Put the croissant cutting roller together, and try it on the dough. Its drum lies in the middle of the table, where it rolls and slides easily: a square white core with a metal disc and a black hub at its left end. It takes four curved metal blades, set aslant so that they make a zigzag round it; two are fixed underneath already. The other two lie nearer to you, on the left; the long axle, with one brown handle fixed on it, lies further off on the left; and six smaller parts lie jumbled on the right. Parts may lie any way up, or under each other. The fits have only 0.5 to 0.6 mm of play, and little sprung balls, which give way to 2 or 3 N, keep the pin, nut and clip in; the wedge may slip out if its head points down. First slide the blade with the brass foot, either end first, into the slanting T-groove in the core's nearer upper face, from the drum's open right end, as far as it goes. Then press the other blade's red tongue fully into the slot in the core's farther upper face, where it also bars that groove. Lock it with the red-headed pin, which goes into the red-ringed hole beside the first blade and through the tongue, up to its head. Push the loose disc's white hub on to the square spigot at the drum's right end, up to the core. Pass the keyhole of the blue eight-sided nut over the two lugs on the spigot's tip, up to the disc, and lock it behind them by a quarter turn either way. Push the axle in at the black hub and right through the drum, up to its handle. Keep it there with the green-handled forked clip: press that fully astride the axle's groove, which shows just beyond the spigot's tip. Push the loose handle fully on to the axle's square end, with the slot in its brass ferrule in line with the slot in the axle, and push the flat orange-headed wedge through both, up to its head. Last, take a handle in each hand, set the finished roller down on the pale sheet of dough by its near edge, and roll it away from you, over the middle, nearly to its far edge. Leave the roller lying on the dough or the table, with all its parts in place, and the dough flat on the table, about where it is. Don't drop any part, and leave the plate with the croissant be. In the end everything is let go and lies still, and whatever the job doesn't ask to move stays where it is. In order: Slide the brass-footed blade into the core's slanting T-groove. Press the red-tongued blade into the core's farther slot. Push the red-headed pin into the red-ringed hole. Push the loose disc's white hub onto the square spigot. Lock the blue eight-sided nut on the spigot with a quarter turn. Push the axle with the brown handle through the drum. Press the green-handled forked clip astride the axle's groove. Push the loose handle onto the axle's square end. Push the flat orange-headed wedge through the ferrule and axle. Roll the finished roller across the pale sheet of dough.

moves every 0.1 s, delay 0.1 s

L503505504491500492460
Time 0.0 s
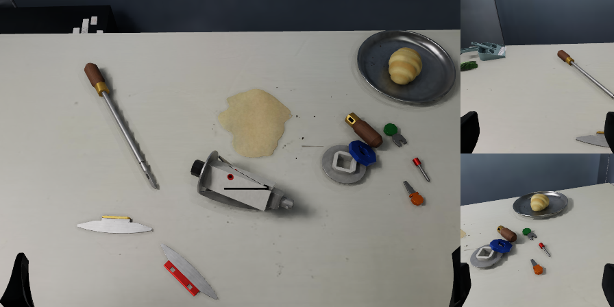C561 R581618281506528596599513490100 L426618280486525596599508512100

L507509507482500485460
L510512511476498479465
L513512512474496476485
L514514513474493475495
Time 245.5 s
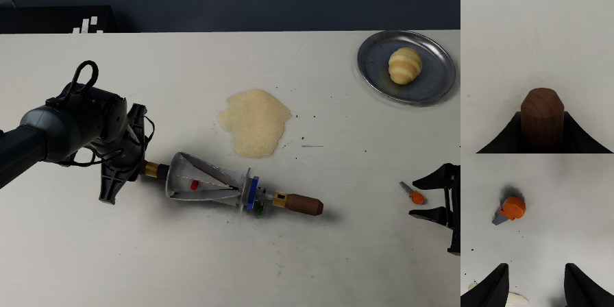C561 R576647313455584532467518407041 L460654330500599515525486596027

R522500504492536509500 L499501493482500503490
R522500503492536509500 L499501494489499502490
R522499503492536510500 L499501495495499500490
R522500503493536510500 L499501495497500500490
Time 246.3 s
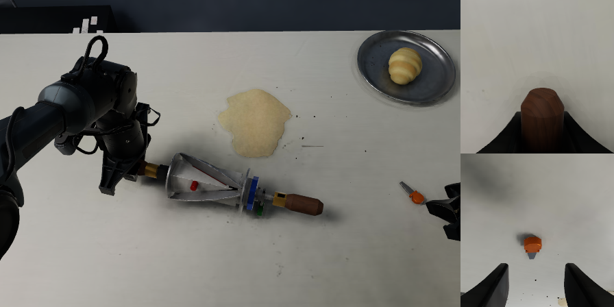C561 R586648313464583543418493443041 L460655329496600498524503597027

R505498502501503499500
R505498502
R504498502
R502499501
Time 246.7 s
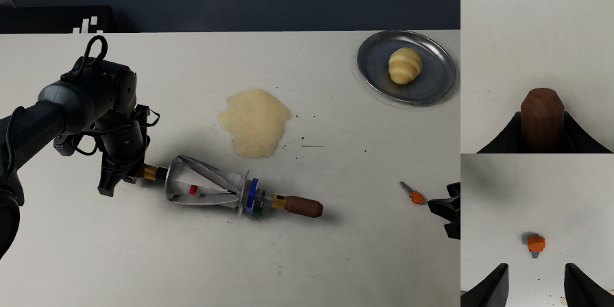C561 R586648313465583544417494444041 L459655328496600496524505597027

hold
hold
hold
hold
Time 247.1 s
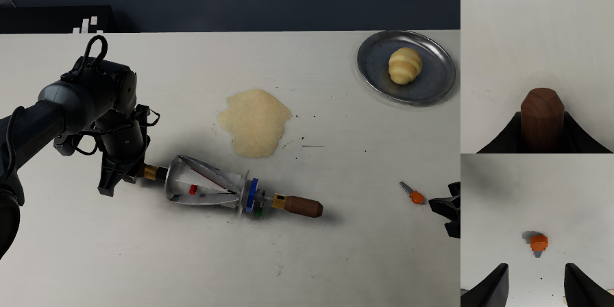C561 R587647314466583544416494445041 L459655328496600496525505597027

R495509504501501495500
R490518508501502490500
R489522511501501491500
R491524512500500494500
R493521509
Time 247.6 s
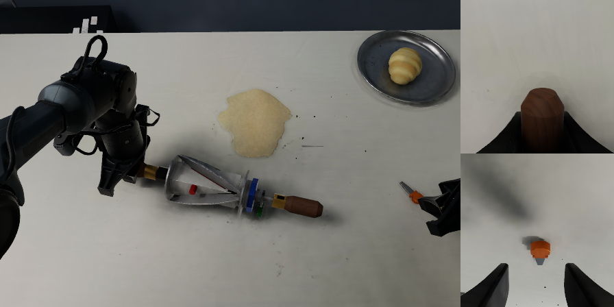C561 R584652316474584547415502448041 L459655328496600496525505597027

R494518506
R495515505
R495515505
R496511504
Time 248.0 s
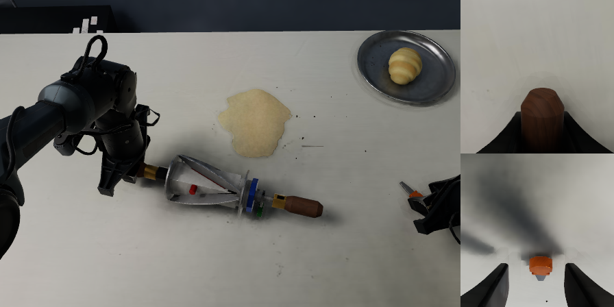C561 R583657318475585546414502449041 L459655328496600496525505597027

R497507502
R498504502
R498504501
R498504501
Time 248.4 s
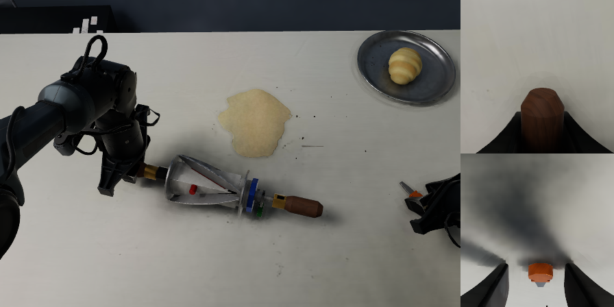C561 R583658319475585547414502449041 L459655328496600496525505597027

R498504501
R498503501
R498503500
R499503499
R500503499
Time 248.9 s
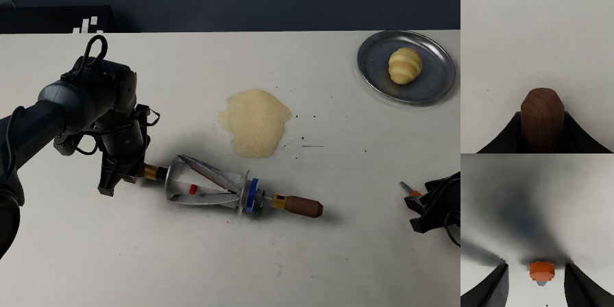C561 R583658319474585547415503448041 L459655328496600496525505597027

R500503498
R500503498
R500503498
R500503498
R500503498
R500503498
R500503498499499500460
R500503498499500500460
R501501498500500499474
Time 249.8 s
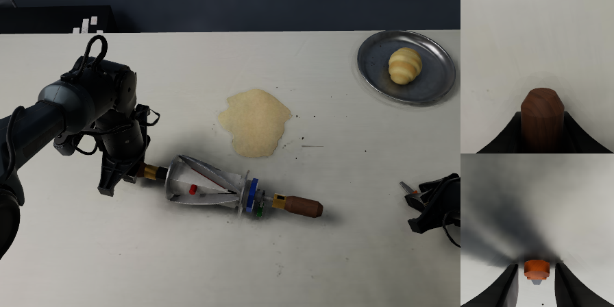C561 R581658319473584546416502446022 L459655328496600496525505597027

R503500498500501499484
R503500498499501499484
R503501498499501500485
R503500498
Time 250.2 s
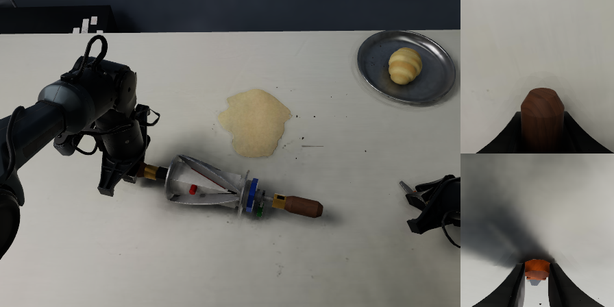C561 R581658319472584546416502446017 L459655328496600496525505597027

R503500498
R504500498
R503500498
R503500498
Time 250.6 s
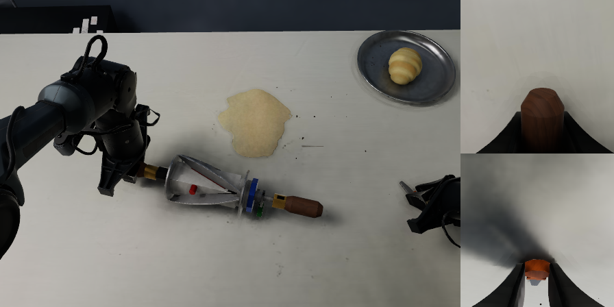C561 R581658319472584546416502446017 L459655328496600496525505597027

R502500498
R502500499
hold
hold
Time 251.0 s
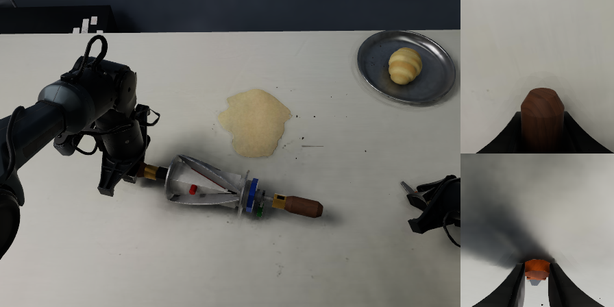C561 R581658319472584546415501447017 L459655328496600496525505597027

R500488499
R500476499
R491468500501492497490
R480463504503483496490
R470465506504473495490
